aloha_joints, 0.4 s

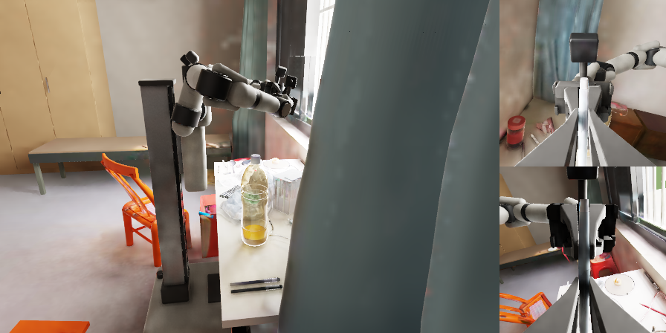R joints -71 77 -73 -127 88 -5 -49, 345 2 440, 2 100 0, 96 -1 -26, 9. L joints -51 85 -45 -136 93 1 -51, 355 19 475, 1 -100 6, -96 1 26, 10. Camera 46 -1248 614, 13 93 -34, 99 -14 0
[-0.886, 1.475, -0.794, -2.368, 1.629, 0.021, -0.886, 0.11, -1.243, 1.342, -1.278, -2.224, 1.542, -0.096, -0.858, 0.10]

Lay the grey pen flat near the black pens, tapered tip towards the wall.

[-0.886, 1.479, -0.796, -2.369, 1.629, 0.018, -0.889, 0.27, -1.243, 1.342, -1.278, -2.225, 1.536, -0.091, -0.858, 0.00]
